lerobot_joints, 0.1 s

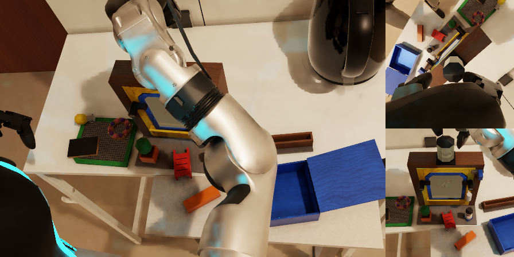R joints -84 -16 39 22 -47 17 58, 372 30 272, -5 -1 -100, 69 72 -4, 54, tips -32 49 128, -30 111 124, -56 44 54. L joints 24 72 28 -8 -3 -15 -37, 212 270 170, -14 -32 -94, 92 -39 -1, 32, tips 7 67 131, 4 106 135, 43 41 59. Camera 22 -196 708, 44 27 -86, 21 -96 -20
{"right_j1.pos": -84.1, "right_j2.pos": -15.9, "right_j3.pos": 38.7, "right_j4.pos": 21.7, "right_j5.pos": -47.2, "right_j6.pos": 16.9, "right_j7.pos": 58.2, "right_grip.pos": 56, "right_thumb_x.pos": -31.6, "right_thumb_y.pos": 49.3, "right_thumb_z.pos": 128.1, "right_index_x.pos": -30.2, "right_index_y.pos": 111.4, "right_index_z.pos": 123.7, "right_middle_x.pos": -56.1, "right_middle_y.pos": 44.4, "right_middle_z.pos": 54.3, "left_j1.pos": 23.8, "left_j2.pos": 72.1, "left_j3.pos": 28.2, "left_j4.pos": -8.5, "left_j5.pos": -3.0, "left_j6.pos": -15.3, "left_j7.pos": -36.6, "left_grip.pos": 32, "left_thumb_x.pos": 7.1, "left_thumb_y.pos": 67.0, "left_thumb_z.pos": 130.7, "left_index_x.pos": 4.3, "left_index_y.pos": 105.8, "left_index_z.pos": 134.8, "left_middle_x.pos": 43.0, "left_middle_y.pos": 41.0, "left_middle_z.pos": 58.7}

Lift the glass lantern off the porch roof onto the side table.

{"right_j1.pos": -85.6, "right_j2.pos": -13.9, "right_j3.pos": 39.7, "right_j4.pos": 24.4, "right_j5.pos": -47.9, "right_j6.pos": 16.6, "right_j7.pos": 56.6, "right_grip.pos": 64, "right_thumb_x.pos": -31.6, "right_thumb_y.pos": 49.7, "right_thumb_z.pos": 128.1, "right_index_x.pos": -30.1, "right_index_y.pos": 110.9, "right_index_z.pos": 123.7, "right_middle_x.pos": -56.0, "right_middle_y.pos": 44.4, "right_middle_z.pos": 53.8, "left_j1.pos": 23.8, "left_j2.pos": 72.1, "left_j3.pos": 28.2, "left_j4.pos": -8.5, "left_j5.pos": -3.0, "left_j6.pos": -15.3, "left_j7.pos": -36.6, "left_grip.pos": 29, "left_thumb_x.pos": 7.1, "left_thumb_y.pos": 66.9, "left_thumb_z.pos": 130.8, "left_index_x.pos": 4.3, "left_index_y.pos": 105.9, "left_index_z.pos": 134.8, "left_middle_x.pos": 43.0, "left_middle_y.pos": 41.0, "left_middle_z.pos": 58.7}
